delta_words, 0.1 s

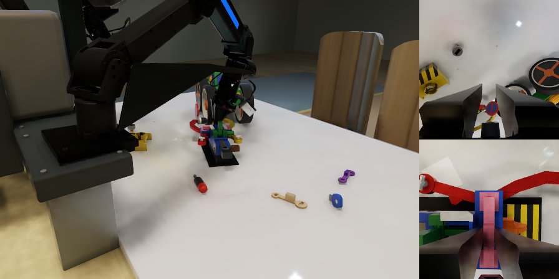R 18 302 874, -30 95 -6, -18 0 98, 11. L -306 159 1044, 33 91 26, 33 -37 87, 18. Camera 383, 0 37 93, 100 0 0

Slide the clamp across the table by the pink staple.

R right 17 down 1 away 4 tipaway 1 ccw 1 tipright 2 close 11 L right 0 close 1
